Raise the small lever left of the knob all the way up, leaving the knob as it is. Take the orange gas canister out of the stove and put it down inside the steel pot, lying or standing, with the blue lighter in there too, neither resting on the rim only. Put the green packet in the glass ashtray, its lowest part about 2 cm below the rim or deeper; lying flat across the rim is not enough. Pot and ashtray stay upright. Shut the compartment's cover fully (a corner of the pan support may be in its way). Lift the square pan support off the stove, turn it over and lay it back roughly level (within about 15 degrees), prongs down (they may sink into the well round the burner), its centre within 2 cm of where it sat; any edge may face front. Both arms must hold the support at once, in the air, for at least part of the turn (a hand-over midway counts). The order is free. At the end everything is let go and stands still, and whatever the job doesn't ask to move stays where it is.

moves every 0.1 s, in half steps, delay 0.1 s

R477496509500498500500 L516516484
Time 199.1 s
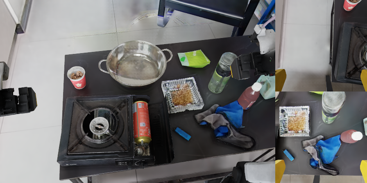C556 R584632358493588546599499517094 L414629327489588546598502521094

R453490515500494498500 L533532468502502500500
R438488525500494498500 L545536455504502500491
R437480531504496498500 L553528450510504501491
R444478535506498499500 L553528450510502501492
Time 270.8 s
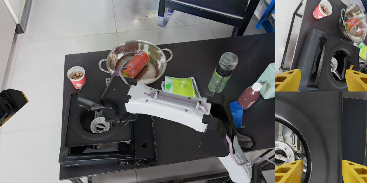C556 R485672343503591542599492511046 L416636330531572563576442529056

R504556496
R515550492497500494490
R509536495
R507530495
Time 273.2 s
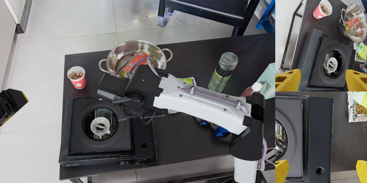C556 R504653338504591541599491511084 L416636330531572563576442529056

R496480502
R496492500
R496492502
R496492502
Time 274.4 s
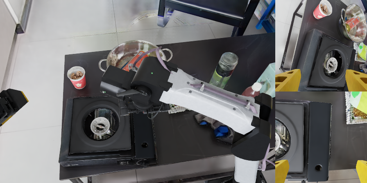C556 R503650338502591541599492512084 L416636330531572563576442529056

hold
hold
hold
hold
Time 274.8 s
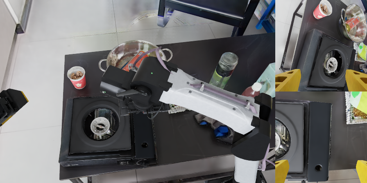C556 R503650338503591541599492512084 L416636330531572563576442529056

hold
hold
hold
hold
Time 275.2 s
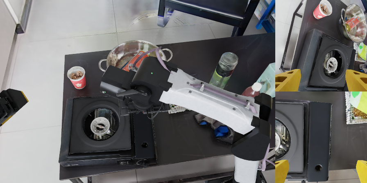C556 R503650338503591541599492512084 L416636330531572563576442529056

hold
hold
hold
hold
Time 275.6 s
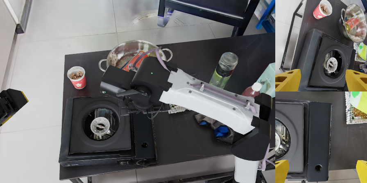C556 R503650338503591541599492512084 L416636330531572563576442529056

done
